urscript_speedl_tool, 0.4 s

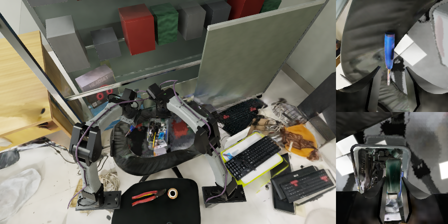R -19 862 535, -3 94 34, 100 3 3, 23. L -198 913 532, 14 94 30, 91 0 -42, 38. Camera 1383, 1 83 56, 100 -1 0

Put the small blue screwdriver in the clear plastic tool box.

speedl(in_tool([0.000, 0.000, -0.001, 0.00, 0.01, 0.01]), a=5) # right
rq_move(255) # right
speedl(in_tool([0.000, 0.001, 0.000, -0.01, 0.00, 0.00]), a=5) # left
rq_move(145) # left
